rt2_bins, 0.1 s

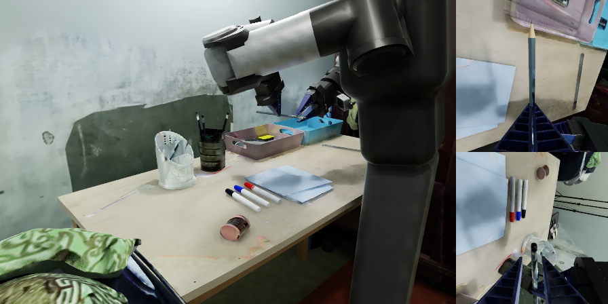R 266 -97 202, 18 85 -50, 1 50 86, 27. L 340 -90 206, 0 -50 -87, -1 -87 50, 4. Camera -187 873 435, 58 -75 -32, -80 -60 -1

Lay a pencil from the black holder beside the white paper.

0 126 119 133 128 128 128 182 129 128 129 128 128 128 255
